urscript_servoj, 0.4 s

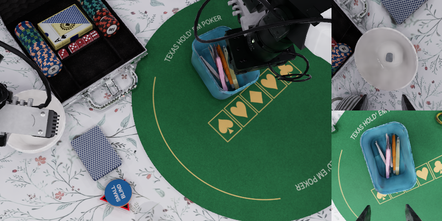R joints 32 114 103 -66 -1 17, 365 -168 147, 19 12 -97, 26 -96 -7, 42. L joints -33 82 60 -49 1 65, 261 229 124, 27 -20 -94, -95 11 -30, 39. Camera -16 6 879, 36 -5 -93, -1 -100 5
servoj([0.5633, 1.9865, 1.7936, -1.1522, -0.0098, 0.3021]) # right
rq_move(142) # right
servoj([-0.5739, 1.4335, 1.0426, -0.8475, 0.0179, 1.1368]) # left
rq_move(149) # left

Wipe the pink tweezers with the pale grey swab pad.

servoj([-0.5724, 1.4013, 1.0865, -0.9170, 0.0169, 1.1482]) # left
rq_move(148) # left
